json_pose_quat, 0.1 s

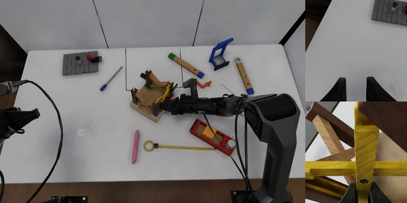R 352 -27 82, 21 92 -33, 59 -39 -71, 10. L 239 377 314, 66 20 -72, 29 -96 0, 18. Camera 1 4 861, 43 1 -90, -3 -100 -2
{"right": {"position": [0.352, -0.027, 0.082], "rotation": [0.517, -0.790, -0.199, -0.263], "gripper": 0.010}, "left": {"position": [0.239, 0.377, 0.314], "rotation": [0.056, -0.918, -0.134, -0.368], "gripper": 0.018}}

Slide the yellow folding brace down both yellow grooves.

{"right": {"position": [0.349, -0.026, 0.060], "rotation": [0.504, -0.802, -0.207, -0.246], "gripper": 0.000}}
